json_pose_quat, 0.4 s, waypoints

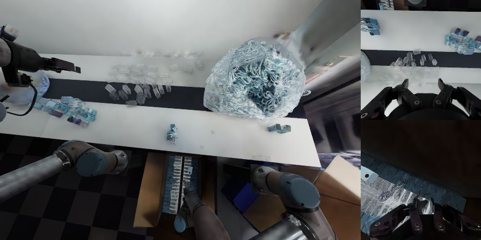R -303 -39 266, 9 -18 -98, -92 -40 -1, 42. L 379 534 1087, 48 -1 -88, -1 100 -2, 88. Camera 82 12 1432, 31 8 -95, 10 -99 -5
{"right": {"position": [-0.303, -0.039, 0.266], "rotation": [0.053, 0.831, -0.546, 0.086], "gripper": 0.042}, "left": {"position": [0.379, 0.534, 1.087], "rotation": [0.247, -0.007, 0.969, -0.006], "gripper": 0.088}}

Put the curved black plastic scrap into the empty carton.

{"right": {"position": [-0.338, -0.071, 0.448], "rotation": [0.027, 0.860, -0.506, 0.053], "gripper": 0.002}}
